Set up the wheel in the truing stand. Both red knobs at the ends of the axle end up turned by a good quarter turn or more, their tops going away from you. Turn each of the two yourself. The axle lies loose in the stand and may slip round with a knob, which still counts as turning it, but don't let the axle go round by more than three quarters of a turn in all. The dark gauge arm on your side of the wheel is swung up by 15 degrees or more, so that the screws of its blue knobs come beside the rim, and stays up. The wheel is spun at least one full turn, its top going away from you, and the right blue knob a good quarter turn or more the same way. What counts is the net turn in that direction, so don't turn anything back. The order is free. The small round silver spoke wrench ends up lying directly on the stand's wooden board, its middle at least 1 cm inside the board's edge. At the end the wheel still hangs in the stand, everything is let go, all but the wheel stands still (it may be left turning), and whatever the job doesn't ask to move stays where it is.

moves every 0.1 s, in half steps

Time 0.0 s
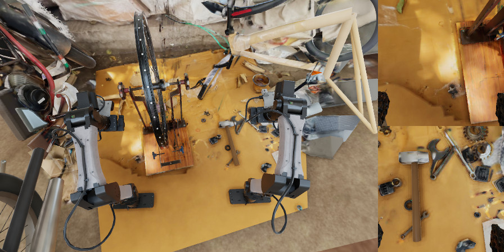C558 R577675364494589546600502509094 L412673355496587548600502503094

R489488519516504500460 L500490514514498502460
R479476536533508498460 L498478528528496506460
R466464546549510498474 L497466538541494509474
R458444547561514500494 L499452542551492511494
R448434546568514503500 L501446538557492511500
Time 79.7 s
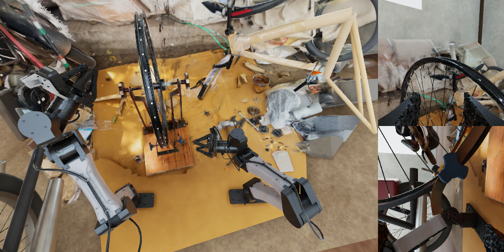C558 R501695338401511511511599506085 L431587345546465582588503452039

L498494502
L498494502
L498494502
L498494502
L500494502
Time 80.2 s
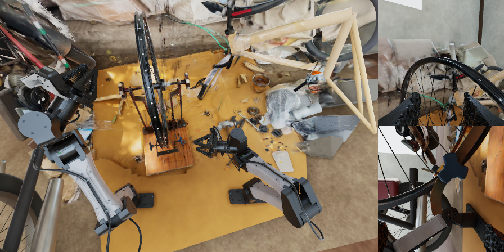C558 R501695338401511511511599506085 L431587344546465582588503452039

L498494502
L498494504
L496494503
L498494504
L496494503
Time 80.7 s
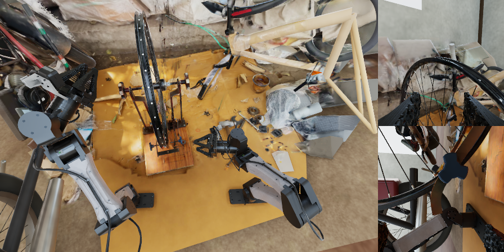C558 R501695338401511511511599506085 L430587345546465582588503452039

L496494501
L496494501
L498494502
L498494502
L498494502
L496494501
done
